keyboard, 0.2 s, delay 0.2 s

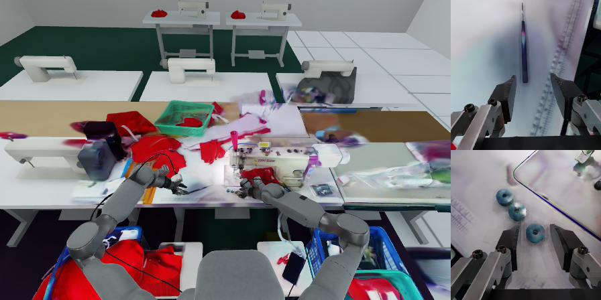R 100 1096 721, -44 74 51, 75 0 66, 35. L -192 1057 696, 56 79 24, 40 0 -92, 38. Camera 1108, 2 72 69, 100 -2 0

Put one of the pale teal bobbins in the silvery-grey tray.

R> x23 L> a2 r3 s4 z22
